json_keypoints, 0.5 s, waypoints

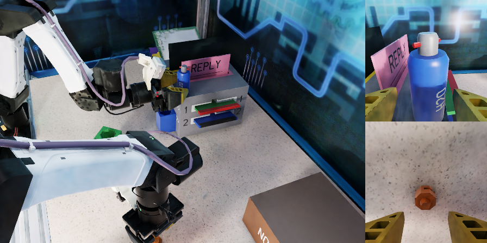R 255 -212 54, 1 0 -100, 94 35 1, 44. L 443 98 175, 100 -7 3, -7 -100 -1, 57. Camera 160 -514 658, 32 67 -67, 91 -41 3
{"right": {"points": [254.0, -212.2, 174.2, 225.5, -223.4, 53.9, 284.9, -200.9, 54.5]}, "left": {"points": [323.5, 106.7, 171.8, 440.6, 60.3, 174.8, 445.8, 136.6, 175.6]}}

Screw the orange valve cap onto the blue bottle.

{"left": {"points": [328.2, 105.0, 172.0, 444.3, 55.9, 176.4, 451.0, 133.4, 176.5]}}
